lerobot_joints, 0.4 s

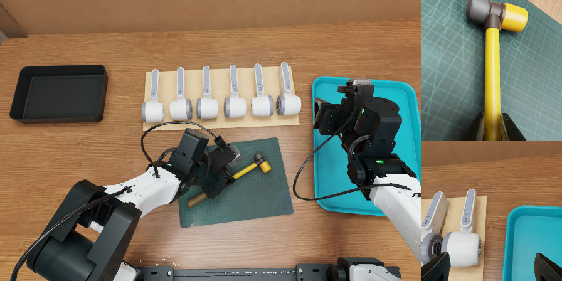R joints 0 77 38 9 -5 4, 398 -241 160, 86 7 -50, 2 -99 -10, 65. L joints -29 100 38 0 33 15, 250 4 27, 9 -68 -73, -82 -47 34, 13. Camera 65 39 801, 35 2 -94, -1 -100 -2
{"right_j1.pos": -0.2, "right_j2.pos": 77.2, "right_j3.pos": 37.6, "right_j4.pos": 9.4, "right_j5.pos": -5.2, "right_j6.pos": 4.0, "right_grip.pos": 70, "left_j1.pos": -29.1, "left_j2.pos": 99.5, "left_j3.pos": 38.0, "left_j4.pos": -0.1, "left_j5.pos": 33.4, "left_j6.pos": 15.5, "left_grip.pos": 14}

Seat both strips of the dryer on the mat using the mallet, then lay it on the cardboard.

{"right_j1.pos": -0.3, "right_j2.pos": 77.2, "right_j3.pos": 37.6, "right_j4.pos": 9.4, "right_j5.pos": -5.2, "right_j6.pos": 4.0, "right_grip.pos": 70, "left_j1.pos": -29.1, "left_j2.pos": 99.5, "left_j3.pos": 37.8, "left_j4.pos": -0.1, "left_j5.pos": 33.4, "left_j6.pos": 15.5, "left_grip.pos": 27}
